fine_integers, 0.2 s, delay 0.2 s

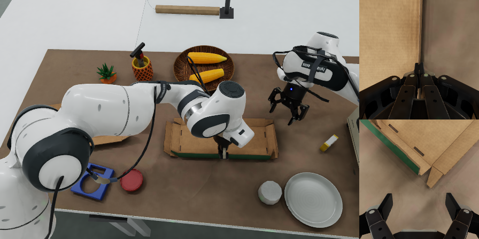R 581 -269 31, -35 21 -91, 70 71 -11, 84. L 411 -42 38, -9 1 -100, -99 -6 9, 3. Camera -4 16 949, 52 10 -85, 10 -99 -6
58125,-26945,3135,-10591,-25068,-798,8381,41120,-4203,3757,22495,-21094,-1145,318

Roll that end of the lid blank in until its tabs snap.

57441,-26539,1515,-10381,-25116,-2073,8357,40948,-4104,2558,22374,-20963,-1280,0
